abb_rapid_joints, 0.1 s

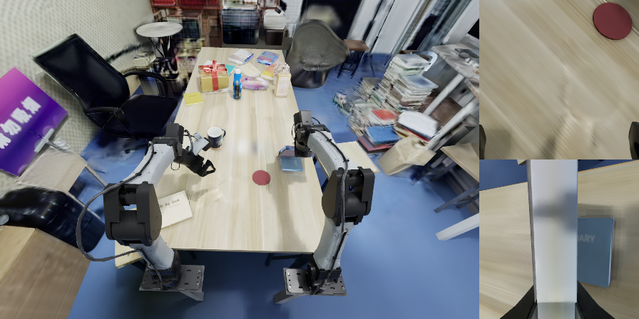R joints 6 112 100 -50 19 97, 486 -252 166, 49 -27 -83, -86 3 -51, 18. L joints 1 95 77 -47 32 34, 386 170 163, 36 -52 -77, -68 -72 16, 98. Camera -113 34 802, 64 -1 -77, 2 -100 3
T_ROB_R: MoveAbsJ [6.2,111.7,100.2,-49.5,19.1,97.3], vmax, fine, tool0;
T_ROB_R: g_MoveTo 17.9;
T_ROB_L: MoveAbsJ [1.4,95.1,76.9,-47.3,31.8,34.2], vmax, fine, tool0;
T_ROB_L: g_MoveTo 97.5;

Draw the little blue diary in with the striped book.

T_ROB_R: MoveAbsJ [7.2,104.1,90.0,-49.6,18.2,96.4], vmax, fine, tool0;
T_ROB_R: g_MoveTo 0.0;
T_ROB_L: g_MoveTo 98.0;
